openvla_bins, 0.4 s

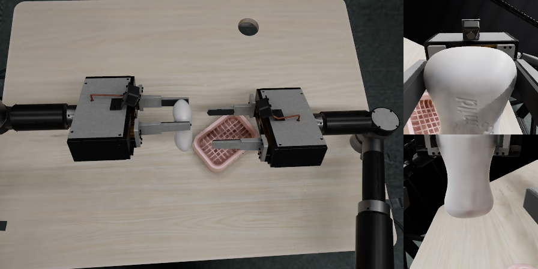R 27 -13 573, -100 4 -6, -7 -70 71, 72. L -33 -34 546, 100 -3 6, 7 71 -70, 51. Camera 679, 5 -30 -95

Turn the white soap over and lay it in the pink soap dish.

119 128 128 131 123 126 222 128 128 128 128 128 128 145
